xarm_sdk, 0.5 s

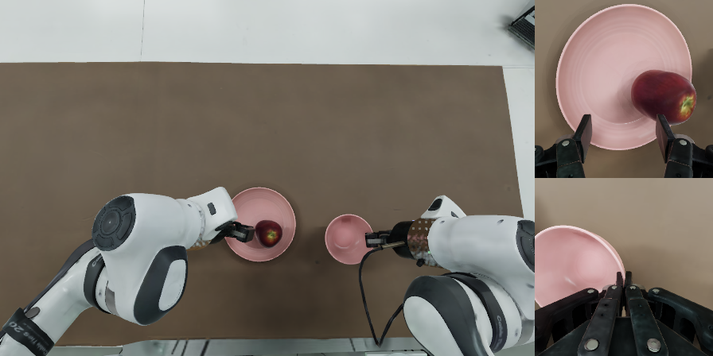R 427 -262 94, -2 22 -98, 8 -97 -22, 4. L 451 63 99, -4 -38 -92, -29 -88 38, 61. Camera 469 5 759, 15 -2 -99, 0 -100 2
right.set_servo_cartesian([426.9, -261.9, 94.1, -167.2, 0.1, 4.6])
right.set_gripper_position(37)
left.set_servo_cartesian([451.4, 63.3, 99.5, 157.9, -4.5, -16.3])
left.set_gripper_position(592)

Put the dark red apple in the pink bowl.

right.set_servo_cartesian([424.9, -262.3, 93.2, -167.3, 0.2, 4.5])
right.set_gripper_position(1)
left.set_servo_cartesian([445.0, 11.1, 104.0, 173.4, -1.8, -29.5])
left.set_gripper_position(757)
